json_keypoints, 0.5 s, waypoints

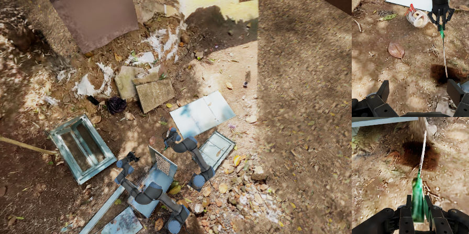R 571 -446 129, -2 68 -73, 99 -6 -8, 22. L 783 -137 347, -12 -66 -74, -98 18 0, 87. Camera 129 15 2518, 22 -35 -91, -85 -53 0
{"right": {"points": [573.7, -527.7, 217.2, 550.6, -444.9, 130.9, 592.0, -447.3, 127.5]}, "left": {"points": [796.7, -58.5, 436.3, 730.1, -128.1, 346.9, 835.3, -146.9, 347.0]}}

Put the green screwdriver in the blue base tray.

{"right": {"points": [623.5, -482.9, 248.9, 610.9, -401.2, 161.3, 631.1, -402.5, 159.5]}, "left": {"points": [795.9, -58.4, 436.9, 729.4, -128.0, 347.3, 835.4, -146.5, 347.6]}}
